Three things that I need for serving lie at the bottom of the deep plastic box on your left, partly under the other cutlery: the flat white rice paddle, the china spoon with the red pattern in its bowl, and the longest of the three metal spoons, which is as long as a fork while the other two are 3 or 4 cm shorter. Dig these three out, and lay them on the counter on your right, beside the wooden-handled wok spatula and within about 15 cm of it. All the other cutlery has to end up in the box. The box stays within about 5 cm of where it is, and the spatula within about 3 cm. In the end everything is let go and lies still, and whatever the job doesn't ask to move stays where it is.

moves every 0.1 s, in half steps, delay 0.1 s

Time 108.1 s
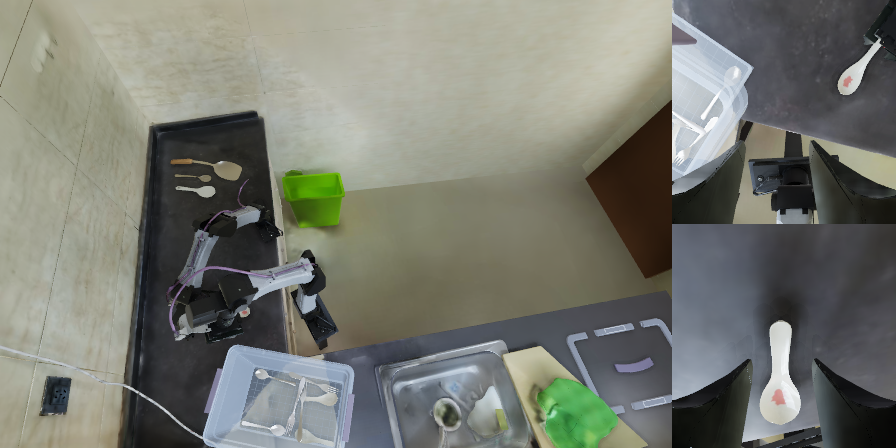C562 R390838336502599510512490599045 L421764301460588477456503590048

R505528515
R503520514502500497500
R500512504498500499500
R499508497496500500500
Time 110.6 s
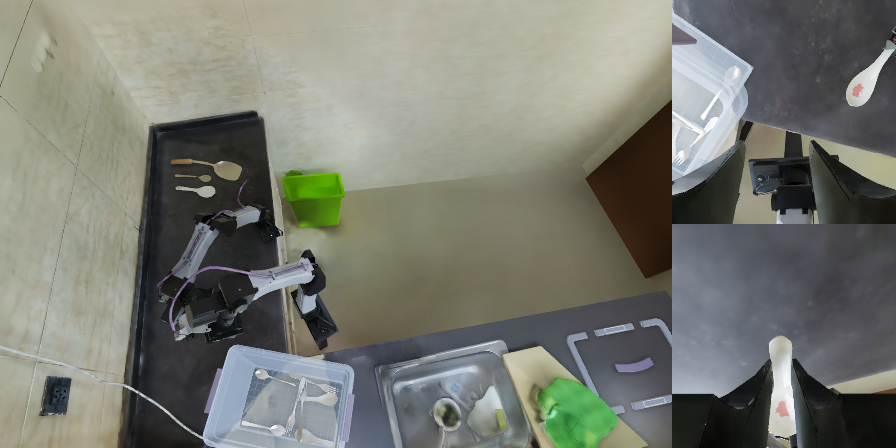C562 R390822335503600509512491599014 L421764301460588477456503590048

R499486497
R500494500
hold
hold
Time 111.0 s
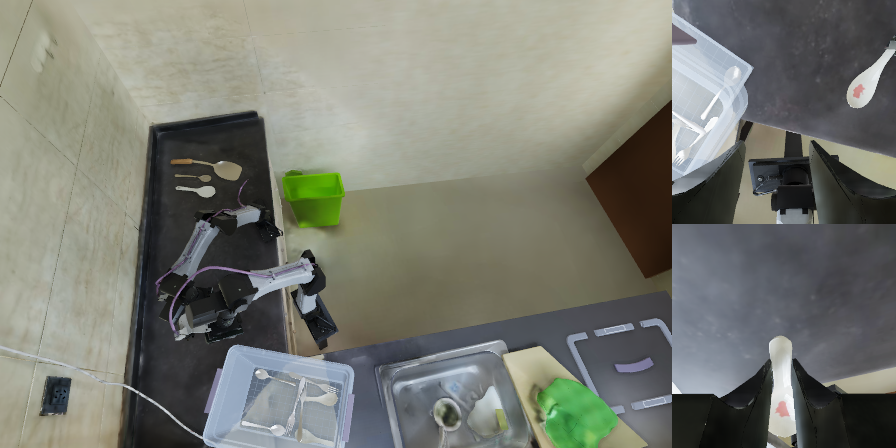C562 R390819334502600507513493599014 L421764301460588477456503590048

hold
R489502529
R479500557499500502490
R476502577
R473504585
R477512587503496499490
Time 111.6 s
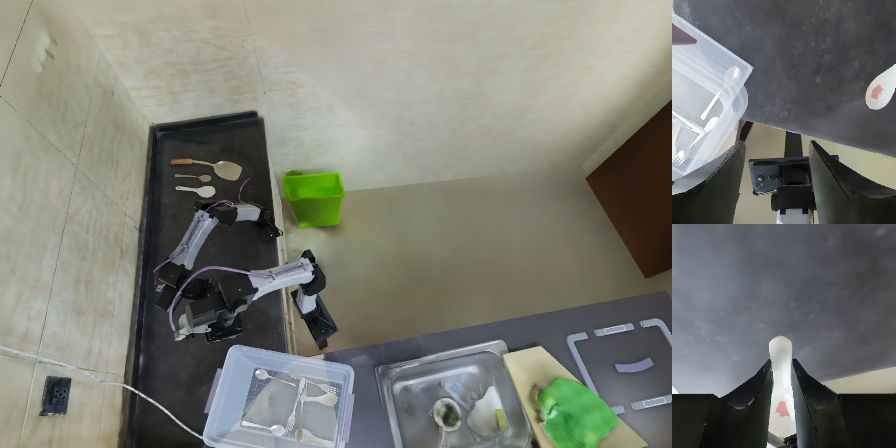C562 R386817342502600504515496599014 L421764301460588477456503590048

R478518585504494498490
R478518585504494498490
R479518586503494499490
R482518583503494499490
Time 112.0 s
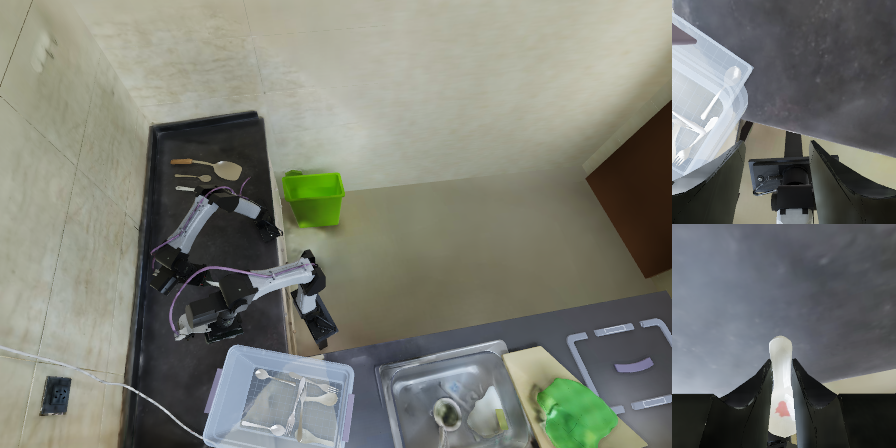C562 R381816357501600502516498599014 L421764301460588477456503590048

R480516584504494498490
R479518586504494498490
R482520585504494498490
R483520584504492498490
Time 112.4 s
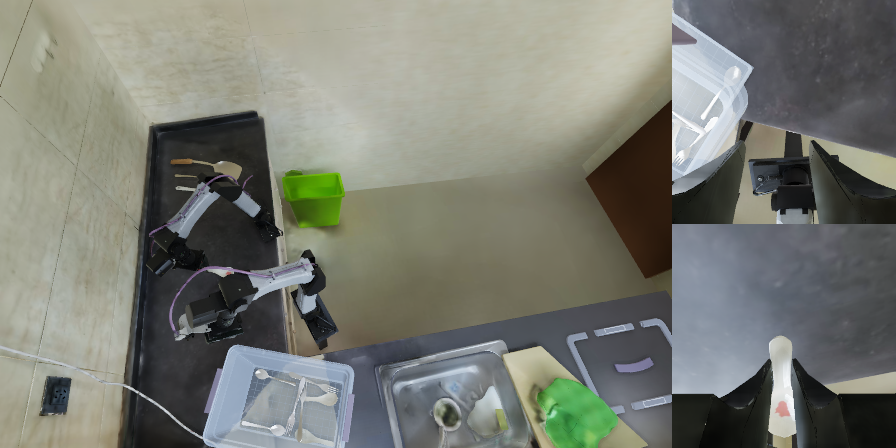C562 R376815369501600501517499599014 L421764301460588477456503590048

R484518587504492498490
R484520582504492498490
R485520585505492496490
R485520585505492496490
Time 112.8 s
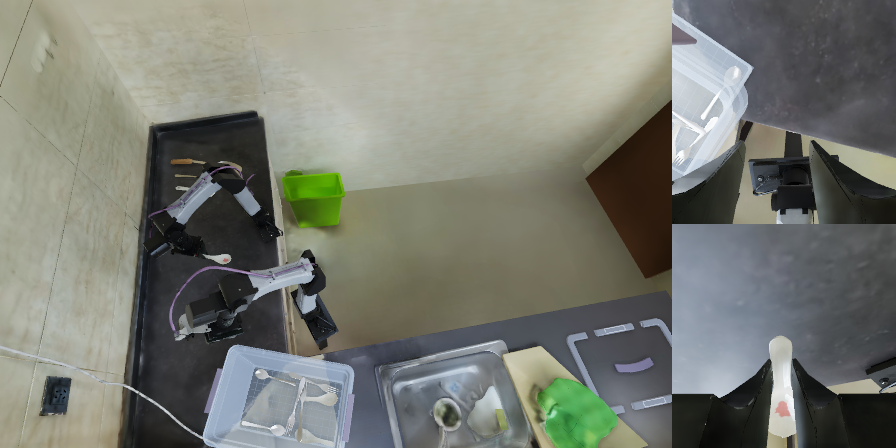C562 R372815382500600500518500598014 L421764301460588477456503590048

R486522583505492496490
R488522584505490496490
R488522584505490496490
R489522582505490496490
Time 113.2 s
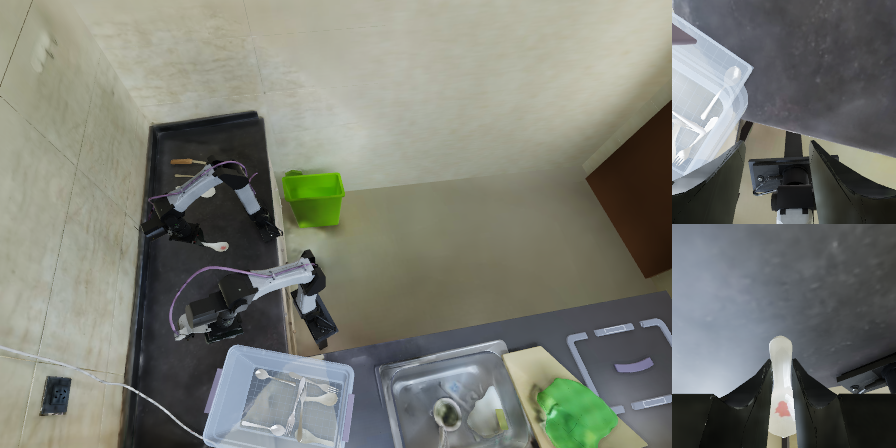C562 R368814395499600500518500598014 L421764301460588477456503590048

R489522582507490497490
R488522584507490497490
R489522582507490497490
R488522587508490495490
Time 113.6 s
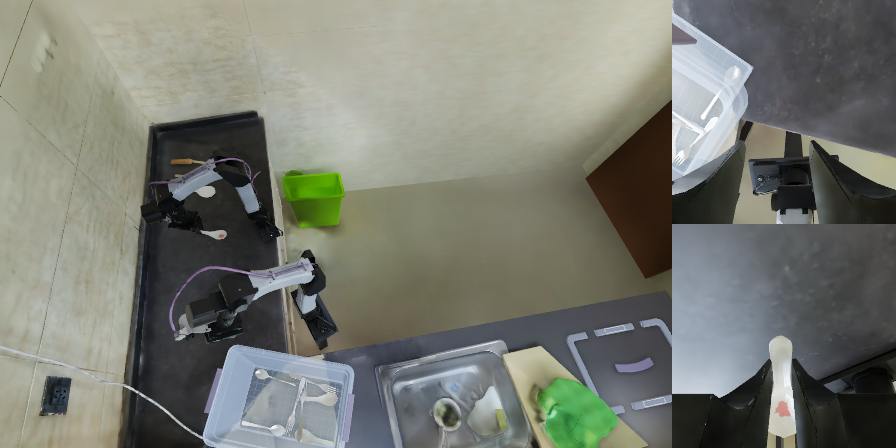C562 R364814408498600500519501598014 L421764301460588477456503590048

R489522590508490495490
R489522585508490495490
R489522585508490495490
R488522587506490494490
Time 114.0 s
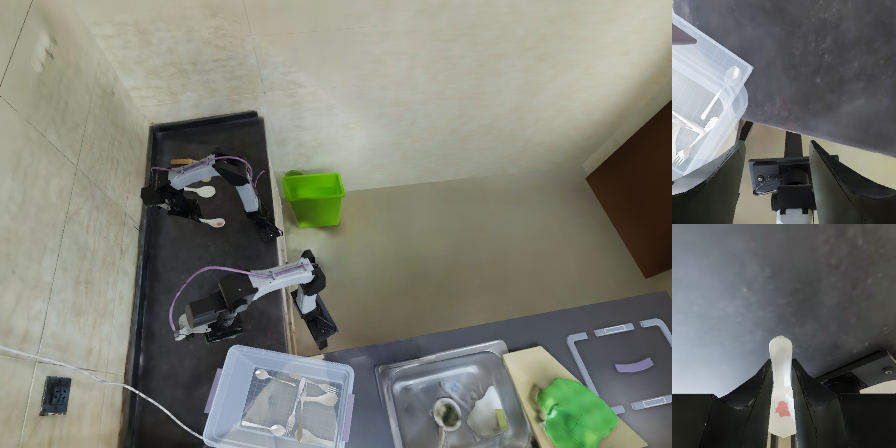C562 R360814421498600500519500598014 L421764301460588477456503590048

R488522584506490494490
R483522584506490494490
R479522583506490494490
R473522582507490497490
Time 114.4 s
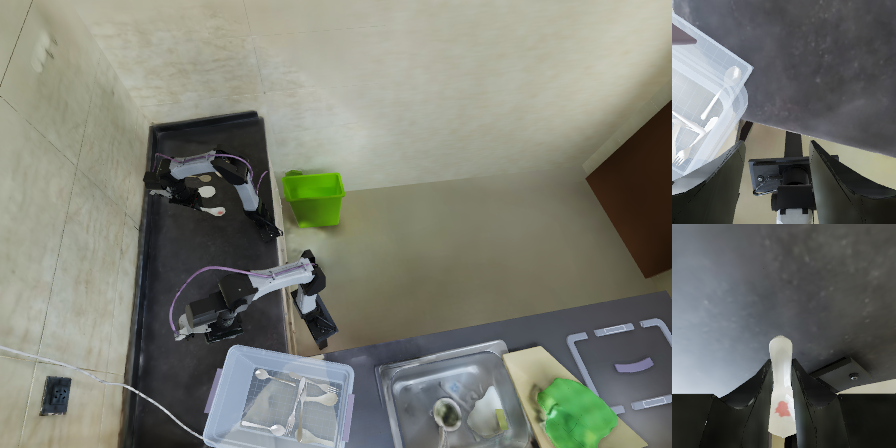C562 R358814435498600501520500598014 L421764301460588477456503590048

R472520584507490497490
R472518586505490496490
R473520585506492494490
R473520585506492494490
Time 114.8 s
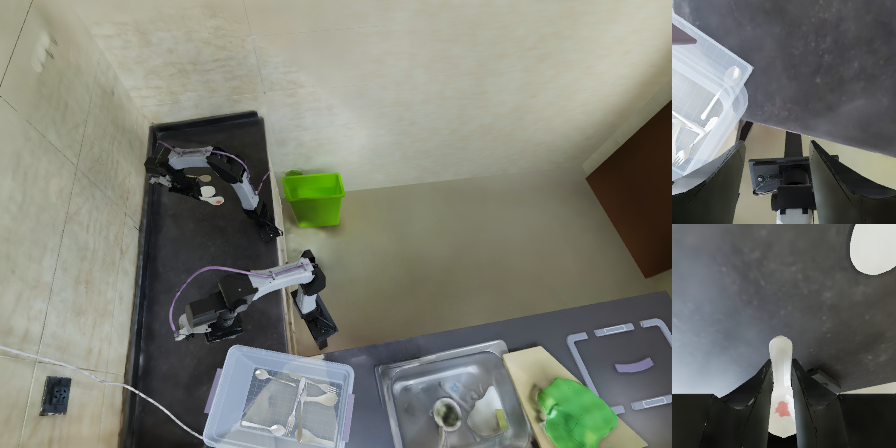C562 R354814448496600502520499598014 L421764301460588477456503590048

R473522585504490493490
R474520583503492495490
R476522584503492495490
R475522586503492495490
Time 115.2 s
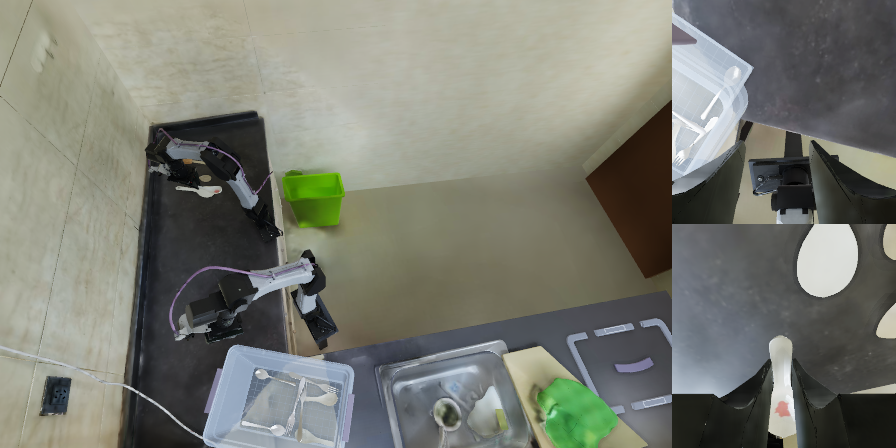C562 R350814463494600503520498598014 L421764301460588477456503590048

R475524581503492492490
R478526581503492492490
R480526582501494491490
R483526581501494491490
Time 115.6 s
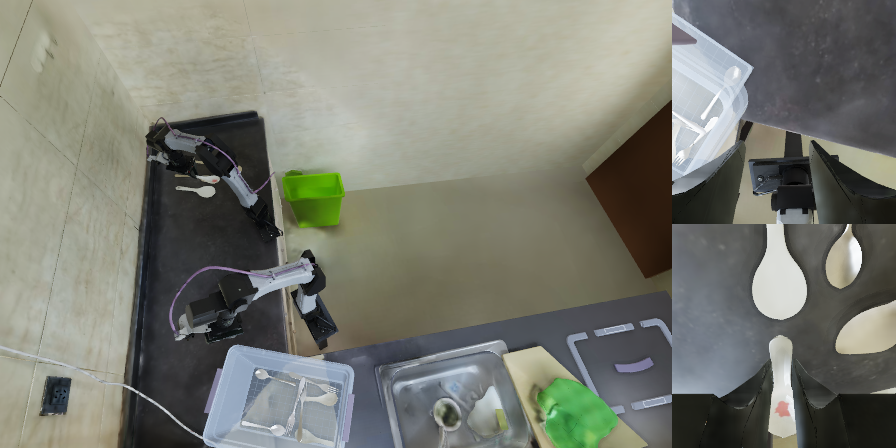C562 R345814475493600505519497598014 L421764301460588477456503590048

R480528582500494493490
R480528582500494493490
R480530577498494492490
R479532579498494492490
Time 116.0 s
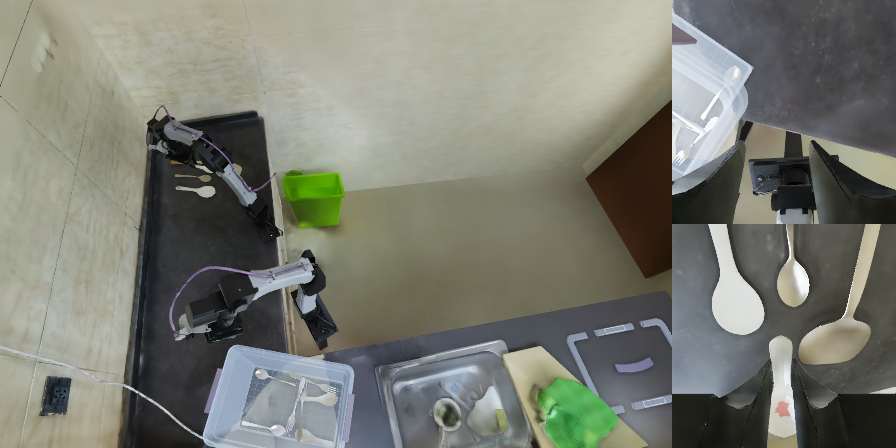C562 R342813489492599507519495598014 L421764301460588477456503590048

R480534577498494492490
R480534574498496492490
R485534550497496493490
R486536541497496493490
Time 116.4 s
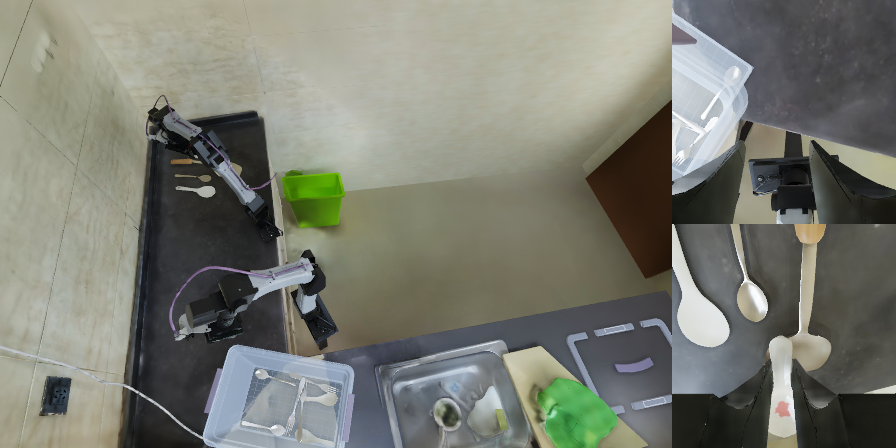C562 R339813502492599508519494598014 L421764301460588477456503590048

R489536536495496492490
R488538538497496493490
R492542535495498492490
R495540527496498491490
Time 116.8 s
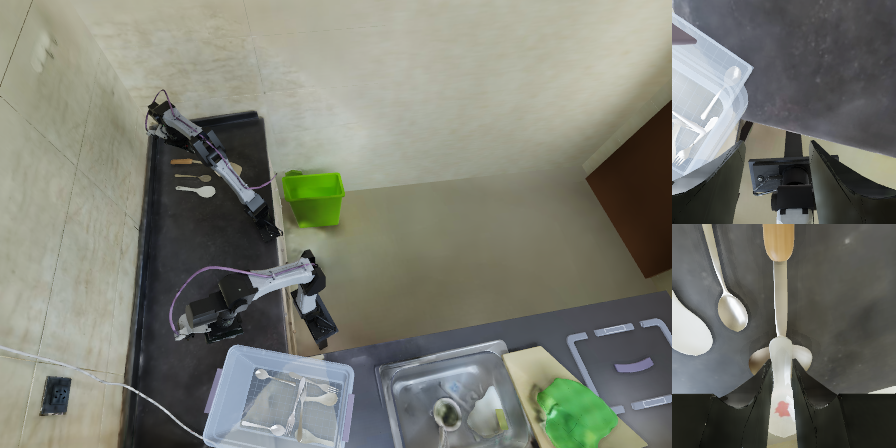C562 R337813508491599509519493598014 L421764301460588477456503590048

R493540522495498492490
R493540519495496492490
R495540520495498492490
R495542520495498492490
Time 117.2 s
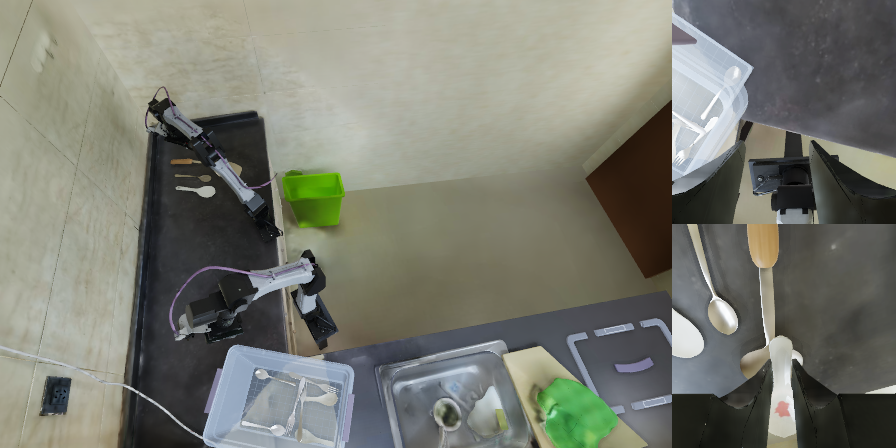C562 R336812511491599509518493598014 L421764301460588477456503590048

R497544517495498492490
R498544511494498491490
R500542504494498491490
R498544503494498491490
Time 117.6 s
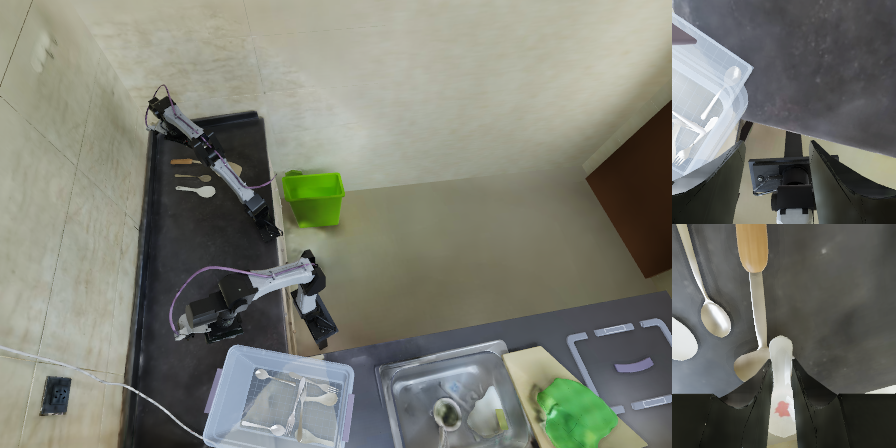C562 R335812514491599509518493598014 L421764301460588477456503590048

R499544502494498491490
R499544502494498491490
R500538500495498492490
R500522500
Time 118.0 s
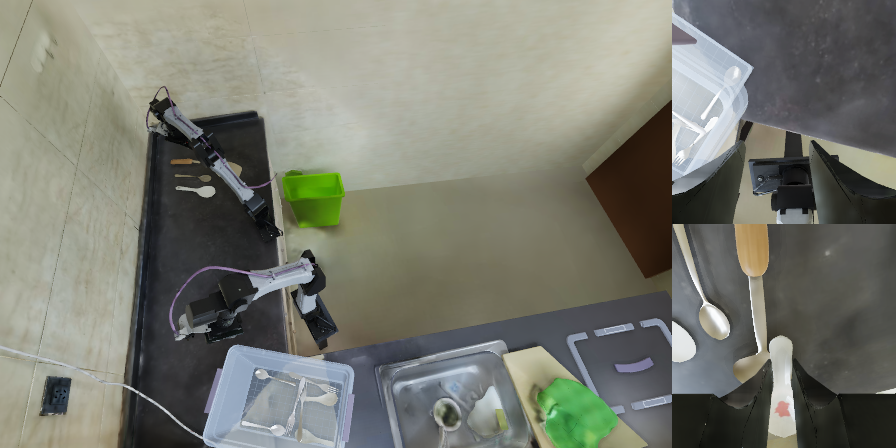C562 R335816514494600507518494598014 L421764301460588477456503590048

R500508500
R501506498
R501506498
R501506498
R499506497
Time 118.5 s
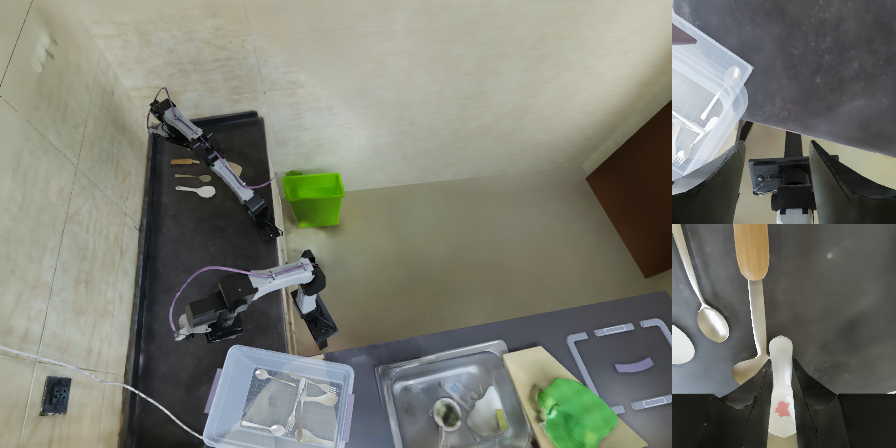C562 R335817514494600507517495598014 L421764301460588477456503590048

hold
hold
hold
R506514525502504501490
R515526552502506504490
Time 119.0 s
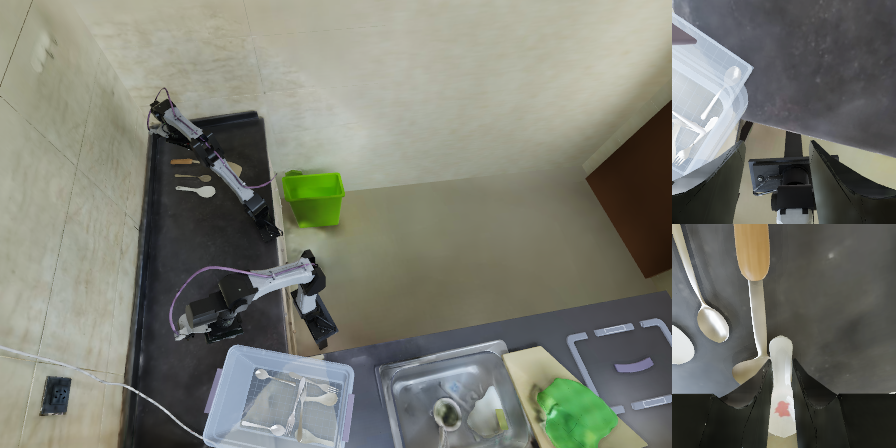C562 R335818514494600506517495598014 L421764301460588477456503590048

R522534568502508504490
R525546565502508501490
R516552557503506502490
R507548542502502501490
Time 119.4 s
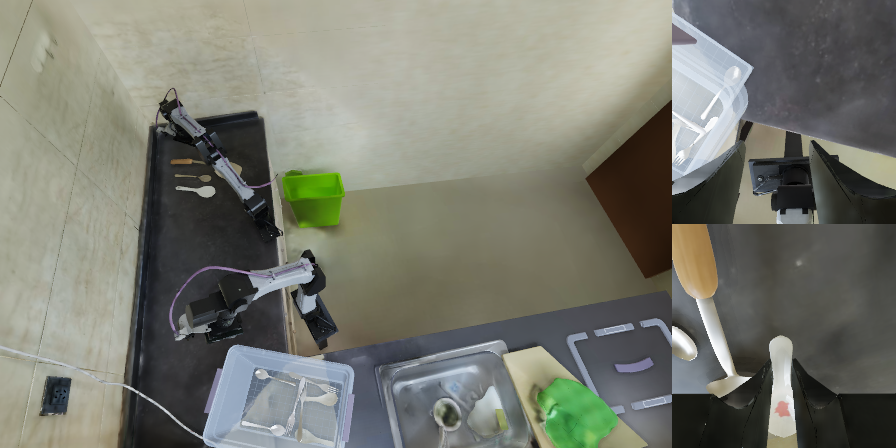C562 R338826523494600507522494597014 L421764301460588477456503590048

R511556521495500497490
R509556515493502496490
R507544511
R506534509497502498490
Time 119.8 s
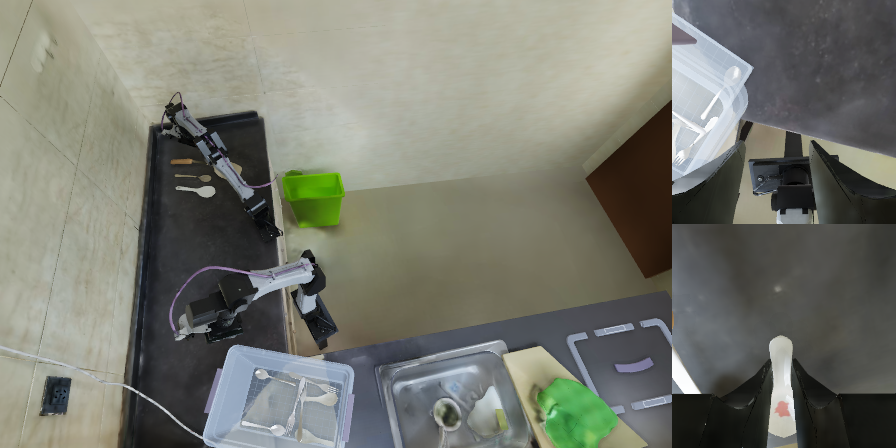C562 R339836527496600506522495597014 L421764301460588477456503590048

R506526506497500498490
R507524504
R504520505497502498490
R504516505
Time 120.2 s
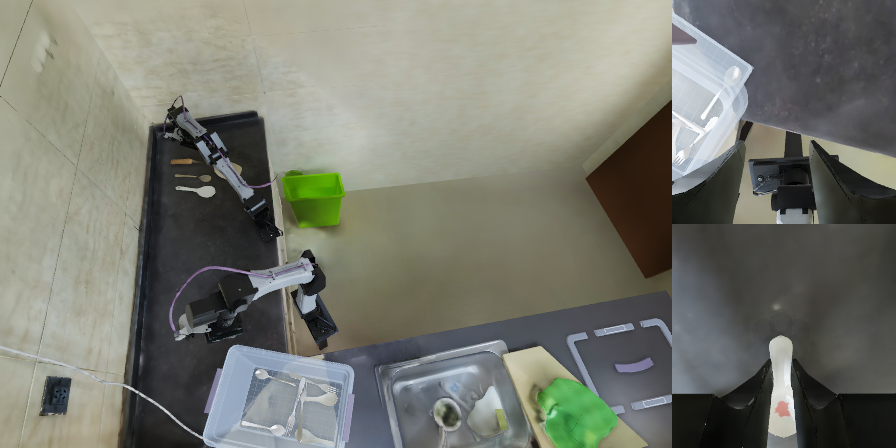C562 R339841527497600504522496597014 L421764301460588477456503590048

R503514507498502499490
R502508508500502500490
R500508507
R500508507
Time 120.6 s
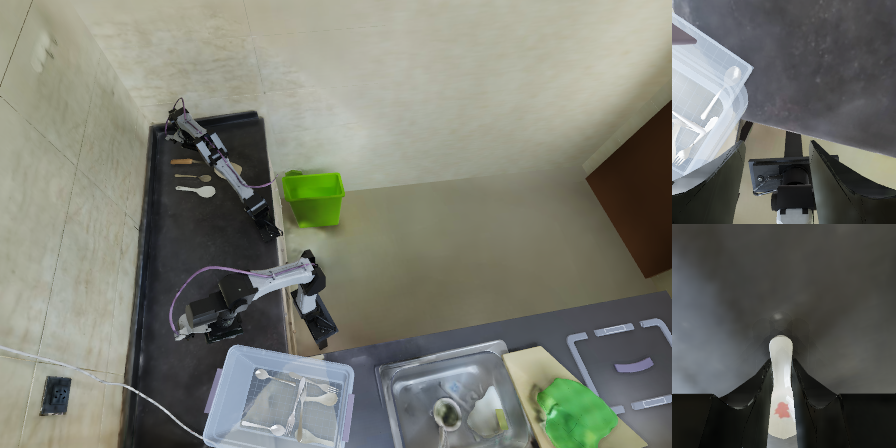C562 R340843527499600503522497598014 L421764301460588477456503590048

R500508507
R501508506
R501508506
R501506506
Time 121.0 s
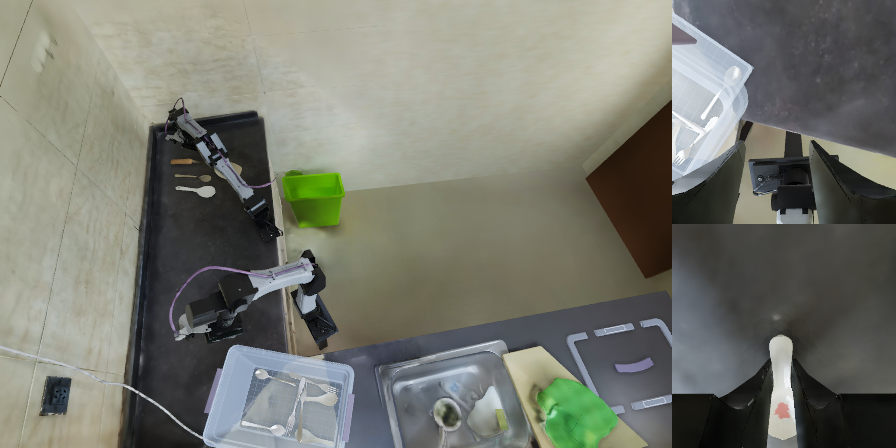C562 R340843527499600503522497598014 L421764301460588477456503590048

R501506506
R501506503
R502504501
hold
